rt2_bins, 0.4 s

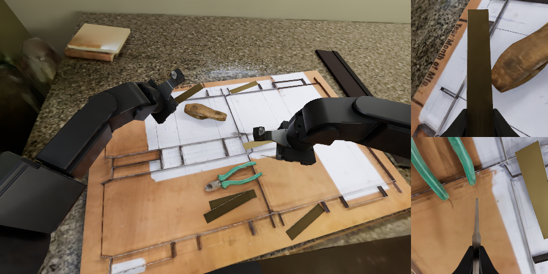R 459 -142 87, 1 1 -100, 97 -22 0, 5. L 655 146 90, 58 -45 -68, -77 -57 -28, 23. Camera 284 110 506, 50 -11 -86, -9 -99 8

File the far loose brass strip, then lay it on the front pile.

0 150 148 141 133 126 72 255 92 118 127 142 87 91 233
